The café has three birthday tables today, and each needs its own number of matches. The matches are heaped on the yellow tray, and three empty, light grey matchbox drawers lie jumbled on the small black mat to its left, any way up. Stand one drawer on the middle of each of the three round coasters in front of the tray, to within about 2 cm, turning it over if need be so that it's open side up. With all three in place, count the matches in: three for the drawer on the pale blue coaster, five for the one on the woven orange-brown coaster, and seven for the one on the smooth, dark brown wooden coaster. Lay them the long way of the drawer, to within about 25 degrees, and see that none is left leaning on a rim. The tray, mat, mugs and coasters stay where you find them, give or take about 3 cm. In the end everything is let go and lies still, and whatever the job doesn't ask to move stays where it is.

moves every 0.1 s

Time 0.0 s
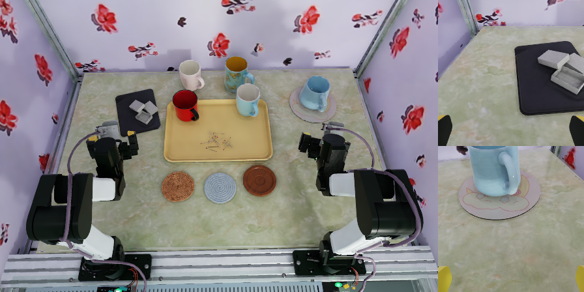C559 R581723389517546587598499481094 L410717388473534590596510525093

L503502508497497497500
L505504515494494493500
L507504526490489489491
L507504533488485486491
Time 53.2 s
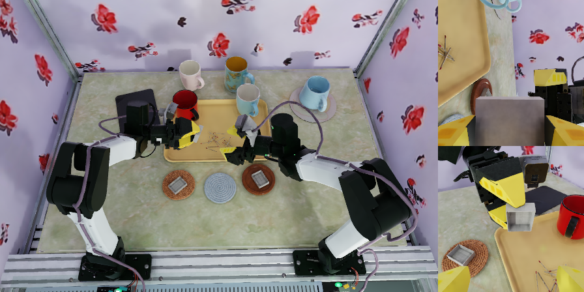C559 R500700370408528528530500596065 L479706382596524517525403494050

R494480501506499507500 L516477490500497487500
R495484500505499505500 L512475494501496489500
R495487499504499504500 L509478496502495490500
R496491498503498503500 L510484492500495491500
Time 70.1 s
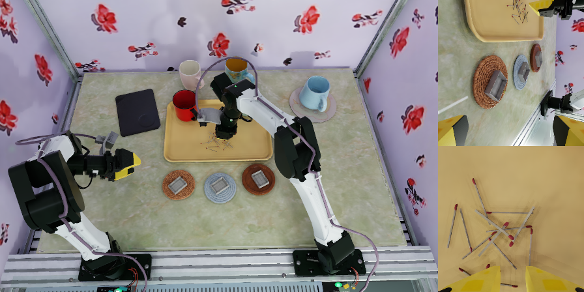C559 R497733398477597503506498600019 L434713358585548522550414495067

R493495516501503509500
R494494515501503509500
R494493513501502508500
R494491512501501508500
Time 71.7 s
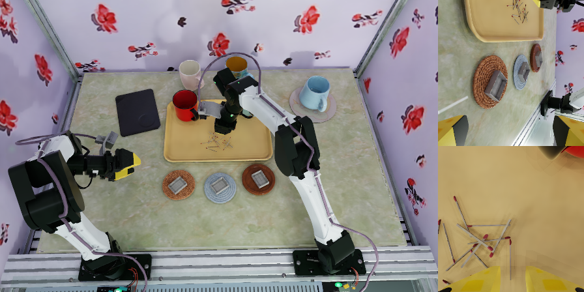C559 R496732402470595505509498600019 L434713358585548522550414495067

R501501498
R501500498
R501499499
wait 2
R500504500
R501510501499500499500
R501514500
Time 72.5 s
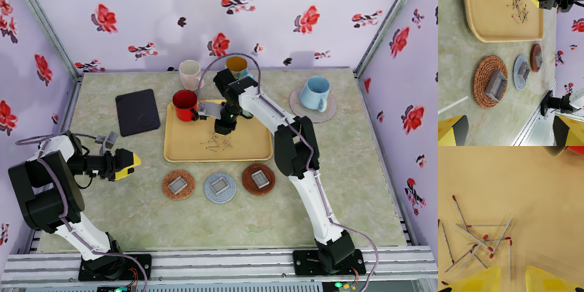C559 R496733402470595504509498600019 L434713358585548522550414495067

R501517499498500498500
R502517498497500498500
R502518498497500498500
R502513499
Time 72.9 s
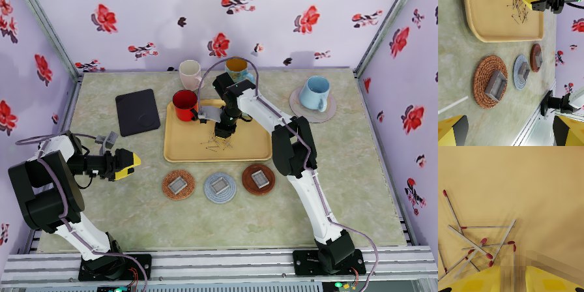C559 R496738402472596502509501600019 L434713358585548522550414495067

R500506500
hold
hold
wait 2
R500500501501500500481
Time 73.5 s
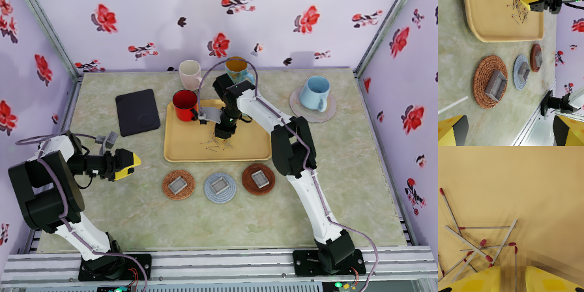C559 R496739402472596501509502600019 L434713358585548522550414495067

R500500501500500500482
R501500501500500500495
R501499501
R500493502502500501500
R499487503503500501500
R499479504504500502500
R498470505506500503500
R504465499505500503500
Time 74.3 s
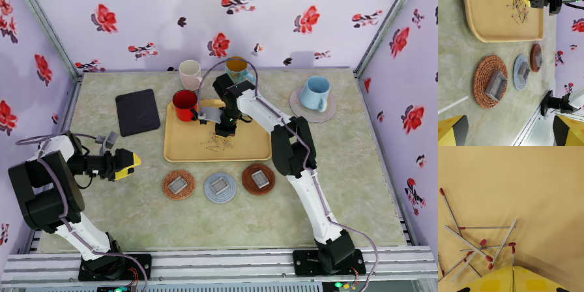C559 R496739401472596501509502600000 L434713358585548522550414495067

R509459493505500502500
R509460494504500502500
R506464499505500503500
R504474501504500502500
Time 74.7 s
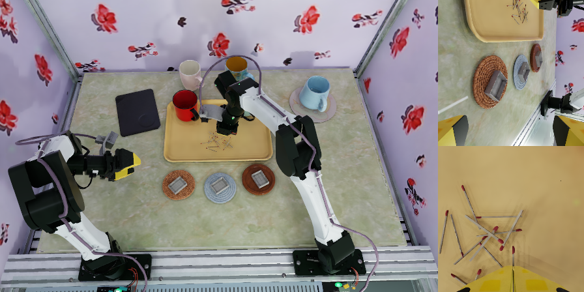C559 R497733400471596502509501600000 L434713358585548522550414495067

R504480501503500502500
R504481500503500501500
R504481500503500501500
R504482500503500501500
R502486500
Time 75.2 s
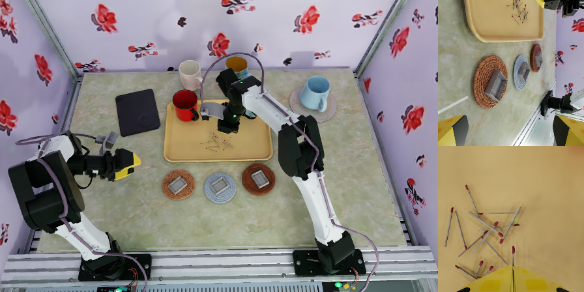C559 R498730400470595504510499600000 L434713358585548522550414495067

R501493500
hold
R501505499
R501505499
R501505500
R501504500
R500504500
R500504500
R500504500
R500504500
R500504500
R506503492500505501500
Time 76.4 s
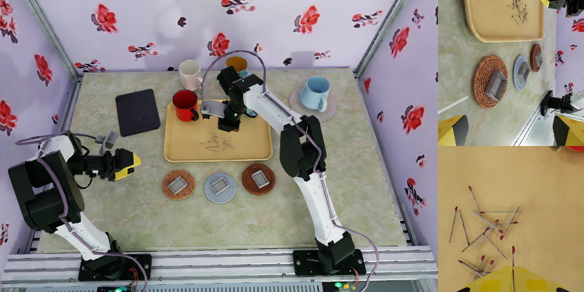C559 R499728399470595505509498600001 L434713358585548522550414495067

R511503485501510502500
R517497477503517505500
R515479482510523509500
R512470487514527512500
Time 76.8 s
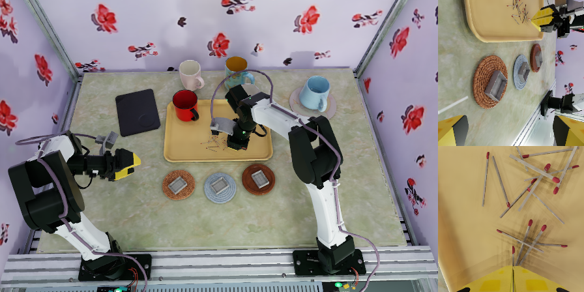C559 R507735387474597500519505598001 L434713358585548522550414495067

R510470490515528513500
R510476490514529513500
R512482488512530513500
R513484487511530512500
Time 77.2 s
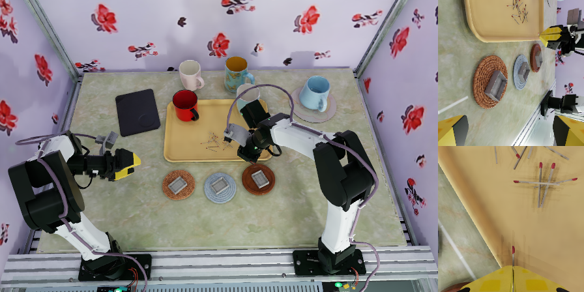C559 R516732375470594516546500589001 L434713358585548522550414495067

R513482487512530512500
R512481487512530512500
R512481485512529512500
R504482496511522511500
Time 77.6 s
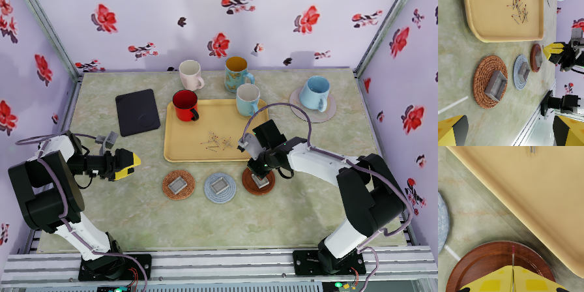C559 R523731365470591527565499576001 L434713358585548522550414495067

R504483498510521510500
R504484499509520510500
R507486494508519509500
R503485499508515508500
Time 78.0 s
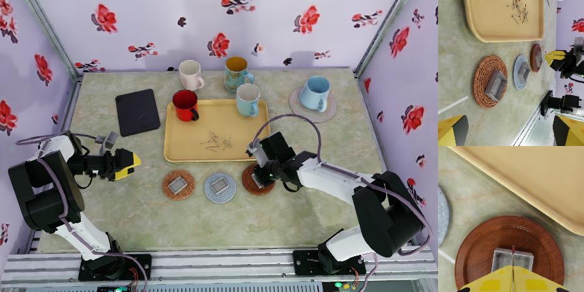C559 R527730359471589536578500562001 L434713358585548522550414495067

R500490503507512506500
R498495504505510504500
R499498503504508503500
R498497504504507503500
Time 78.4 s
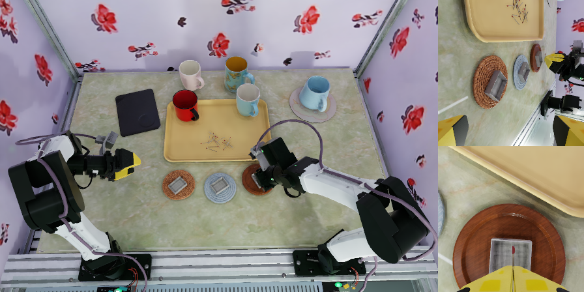C559 R529731357473589538582501557001 L434713358585548522550414495067

R498496504504507503500
R497495504504506503500
R497496504504506503500
R497496504504506503500
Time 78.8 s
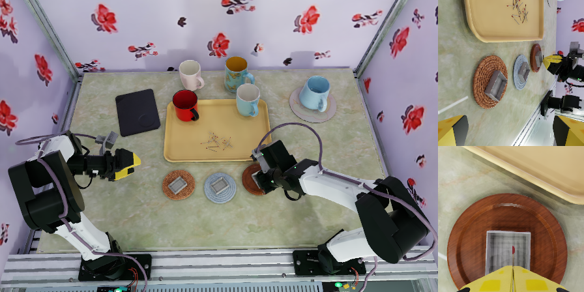C559 R530733356476590537585501553001 L434713358585548522550414495067

R496494506505505503500
R495492508506504503500
R494491509506503504500
R494491508506503504500
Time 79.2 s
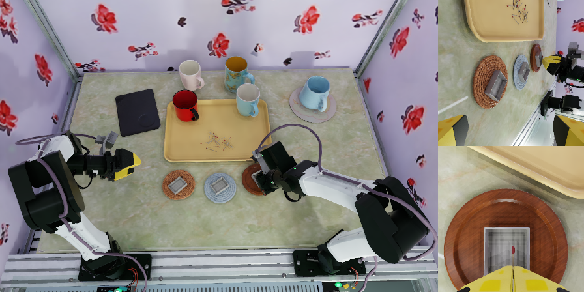C559 R530734356477590537585501552001 L434713358585548522550414495067

R494491508505502504500
R494490508505502504500
R495491507505502503500
R496493506504501502500
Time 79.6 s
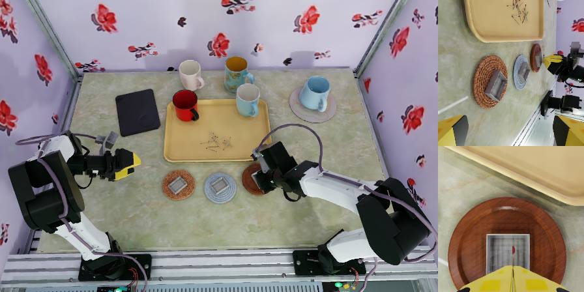C559 R529732357475588540586501551001 L434713358585548522550414495067

R497496504
R499499502
hold
hold
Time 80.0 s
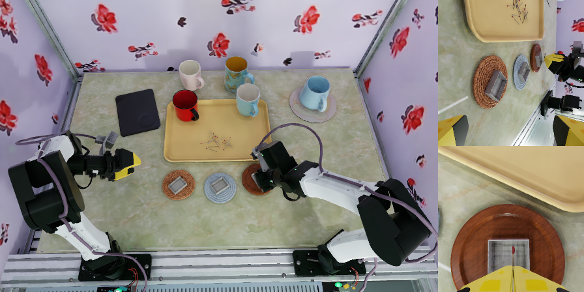C559 R529731358474587542586501550001 L434713358585548522550414495067

hold
R501504501498500499500
R502508502497500498500
R503511499496500497500
R503513497496500497500
R502510498497500497500
R503508499497500498500
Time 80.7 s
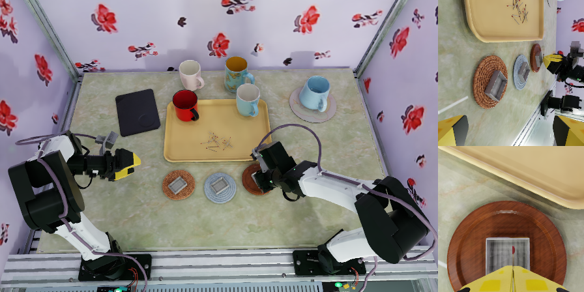C559 R529733357476588541586501550000 L434713358585548522550414495067

R503508499497500498500
R502507498498500498500
R502507499498500498514
R502507499497500498509
R501497501500500500506
R499485503504500503500
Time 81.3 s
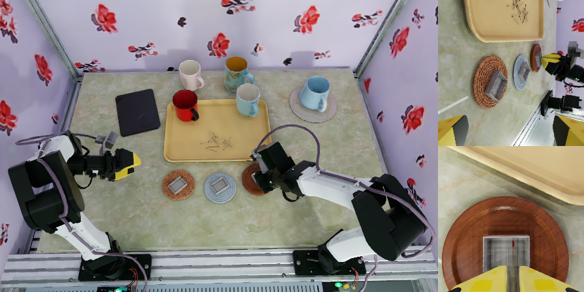C559 R530734357477589540586500550009 L434713358585548522550414495067

R489479510505496503500
R480474516505492502500
R470478523501486498500
R462485526497481495500
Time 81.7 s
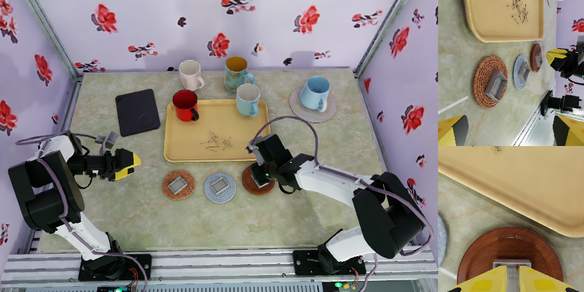C559 R524728364474586543584498554009 L434713358585548522550414495067

R471496515495483494500
R473502509492481492500
R471502508491479491500
R473500507492482493500
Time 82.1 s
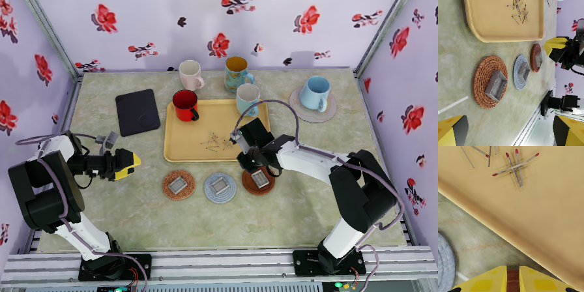C559 R516728370475590537577495564009 L434713358585548522550414495067

R471499508492481493500
R472501506490480491500
R475501505491482492500
R474502505490481492506
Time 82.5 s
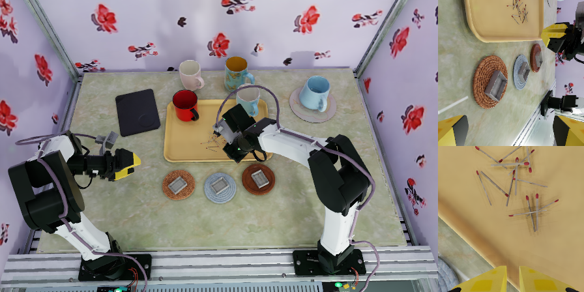C559 R506728378476592530566493575009 L434713358585548522550414495067

R474503503488479490506
R477503503489482492500
R479504500489482492500
R485505494488483491500
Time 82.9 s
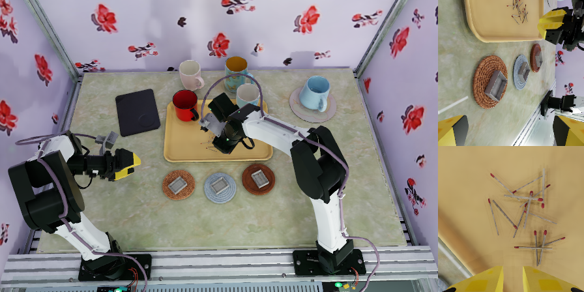C559 R497728384480595522553492584014 L434713358585548522550414495067

R483504497489484492500
R486504494489486493500
R492509489488488493500
R496511487488490493500
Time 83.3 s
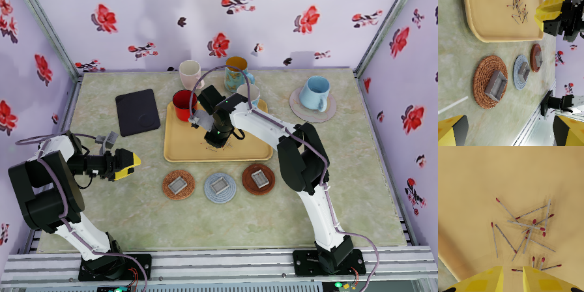C559 R492728388483597517544492589014 L434713358585548522550414495067

R498514486489491494500
R498513486489492495500
R497512487490493496500
R496510488491493496500
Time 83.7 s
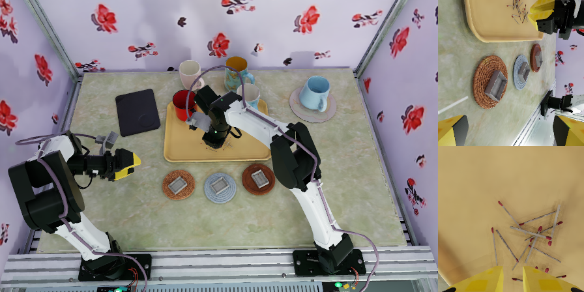C559 R491731388486598513540494591014 L434713358585548522550414495067

R496510488491493496500
R497509487491493497500
R499507487492494498500
R501505486492495498500
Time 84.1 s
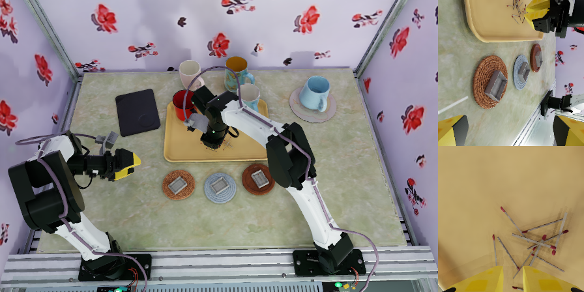C559 R490733389488599510538495592014 L434713358585548522550414495067

R500503487493496499500
R500503487493497499500
R500503488493497499500
R500503489494497499500
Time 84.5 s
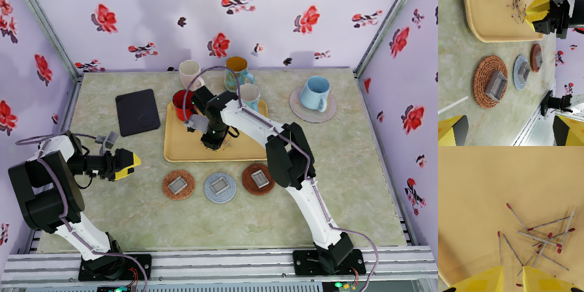C559 R490733387489599507536497593014 L434713358585548522550414495067

R500503492496498499500
R500502494
R500500497
hold
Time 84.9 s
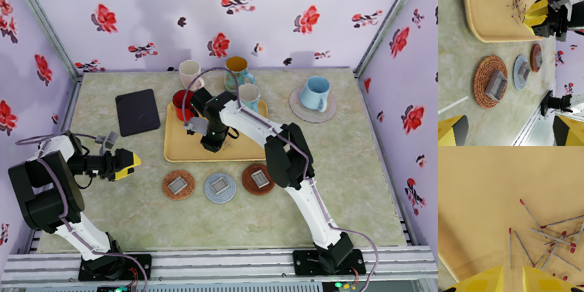C559 R490734385489599504535500594014 L434713358585548522550414495067

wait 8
R500503500500500500500
R500506499499499499500
R500510498
R501513498498499498500
R501516497498499498500
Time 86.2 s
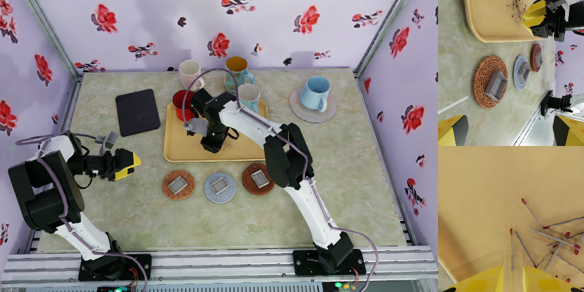C559 R490735385490599503535501594014 L434713358585548522550414495067

R502518497497499497500
R501514498498499498500
R501510498
R500504499
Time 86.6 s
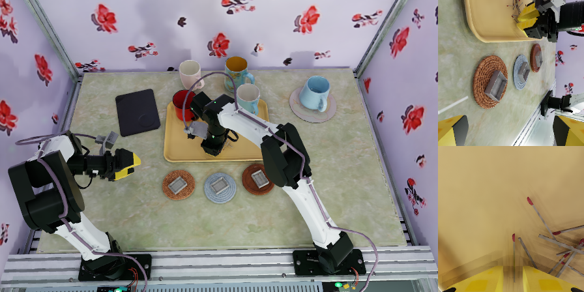C559 R491739384492600500535502594014 L434713358585548522550414495067

R499502499
R500502499
R500502500
R499502500500499500485
R500502499500500500485
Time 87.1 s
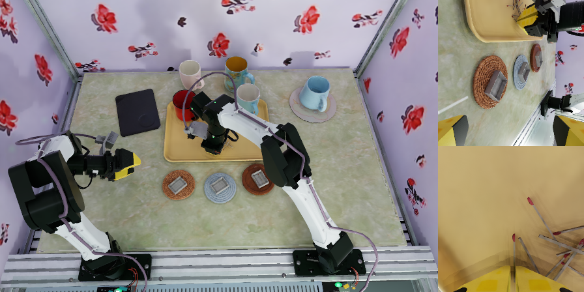C559 R491739384492600500534502594004 L434713358585548522550414495067

R499501500
R500500499
R499493500501500501500
R498486501502500502500
R498478502504500503500
R497468502505500505500
R499467498505500504500
R502466495504500504500
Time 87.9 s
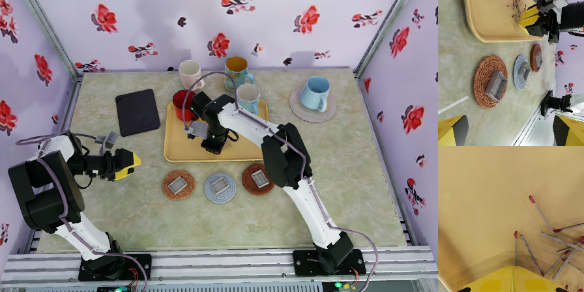C559 R491738384492600501534502594000 L434713358585548522550414495067

R503468493504500503500
R502471494503500503500
R502474494503501503500
R503476494503501502500
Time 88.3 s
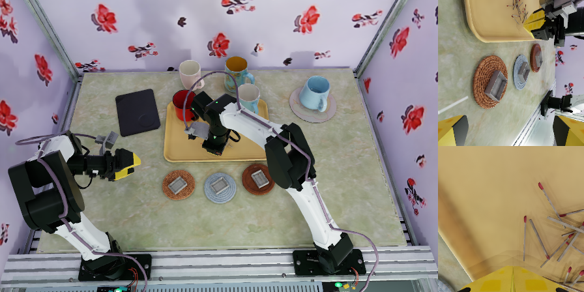C559 R492735381492600500533502594000 L434713358585548522550414495067

R503475493503501502500
R501474496503501503500
R501475498504501503500
R501477500504501503500
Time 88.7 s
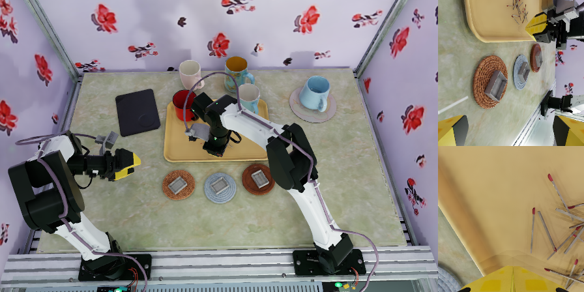C559 R492734379492600500533503594000 L434713358585548522550414495067

R500478501504502503500
R500478502504502503500
R500479502504502503500
R500481502503501503500
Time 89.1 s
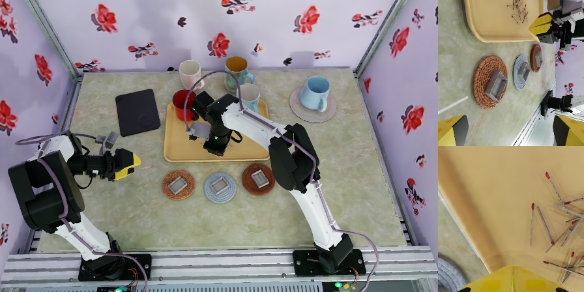C559 R493731379491600502533502595000 L434713358585548522550414495067

R500487502502501502500
R500496501
hold
R501503500
R501503500
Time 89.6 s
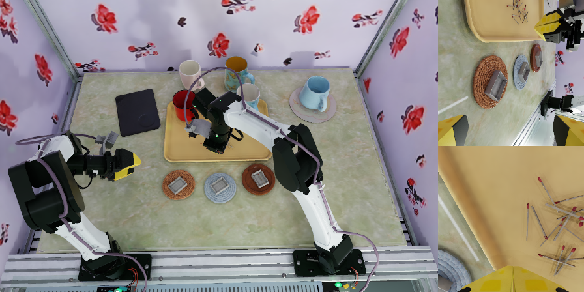C559 R492728379489599503533500594000 L434713358585548522550414495067

R501503500
R501502500
R501503500
R500502500
R500502500
R500502501
R500502501
R502502503500509500500
R503502505499517501500
R504502505499523501500
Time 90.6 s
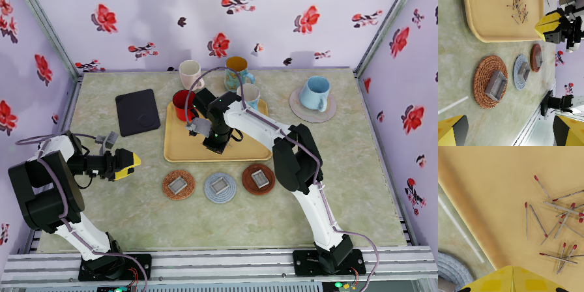C559 R492728380489599503541501591000 L434713358585548522550414495067

R504502505499526501500
R505502506499528501500
R506502508499529501500
R507503509499530500500
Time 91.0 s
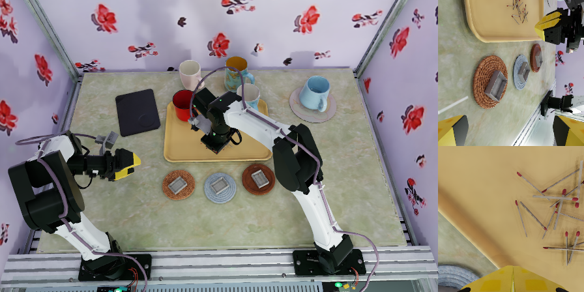C559 R492728380489599503560504580000 L434713358585548522550414495067

R507503509500531500500
R506502509500531500500
R506503510500531500500
R506503511500531500500
